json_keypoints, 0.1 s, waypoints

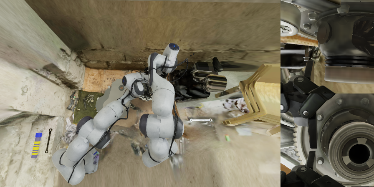R 610 -416 260, -5 14 -99, 94 34 0, 88. L 606 -398 262, 29 -80 -52, 94 34 0, 88. Camera 180 -195 1236, 27 -4 -96, -13 -99 0
{"right": {"points": [615.4, -432.0, 378.6, 559.0, -434.0, 259.6, 660.9, -397.2, 260.0]}, "left": {"points": [570.5, -301.7, 324.4, 656.4, -379.2, 261.6, 554.7, -416.5, 262.0]}}

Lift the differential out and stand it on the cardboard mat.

{"right": {"points": [617.1, -432.5, 380.3, 560.3, -435.4, 261.5, 662.3, -398.7, 261.3]}, "left": {"points": [568.7, -299.8, 325.6, 654.6, -376.6, 262.0, 553.4, -414.1, 262.3]}}
